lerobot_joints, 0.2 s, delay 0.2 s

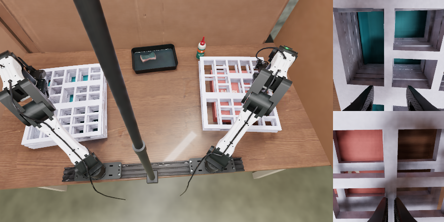R joints -39 125 109 -72 -3 -34, 343 -521 104, 6 -4 -100, -9 -100 3, 9. L joints 38 126 116 -77 -1 33, 345 521 129, 5 3 -100, 8 -100 -3, 35. Camera -162 -45 873, 47 -2 -88, -5 -100 -1
{"right_j1.pos": -39.2, "right_j2.pos": 124.6, "right_j3.pos": 108.6, "right_j4.pos": -72.3, "right_j5.pos": -2.6, "right_j6.pos": -34.1, "right_grip.pos": 9, "left_j1.pos": 37.7, "left_j2.pos": 125.6, "left_j3.pos": 115.7, "left_j4.pos": -77.4, "left_j5.pos": -0.8, "left_j6.pos": 33.1, "left_grip.pos": 37}

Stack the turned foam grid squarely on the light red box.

{"right_j1.pos": -39.5, "right_j2.pos": 127.4, "right_j3.pos": 107.9, "right_j4.pos": -70.6, "right_j5.pos": -4.0, "right_j6.pos": -34.5, "right_grip.pos": 0, "left_j1.pos": 38.4, "left_j2.pos": 125.8, "left_j3.pos": 115.8, "left_j4.pos": -77.4, "left_j5.pos": 1.0, "left_j6.pos": 33.3, "left_grip.pos": 37}
